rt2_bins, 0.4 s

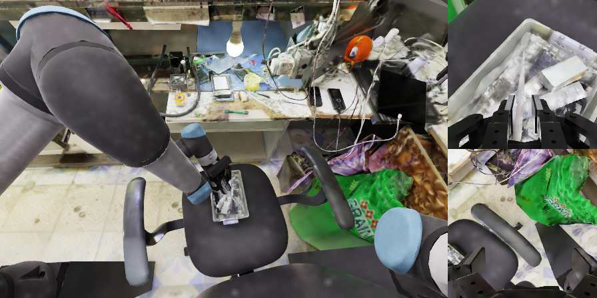R 325 -474 314, -3 -1 -100, -64 -76 2, 85. L 310 -6 -194, -48 -41 -78, -66 75 1, 18. Camera 53 38 561, 51 -5 -86, -5 -100 3

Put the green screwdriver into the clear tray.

0 128 128 128 128 128 128 0 128 129 145 129 128 128 199
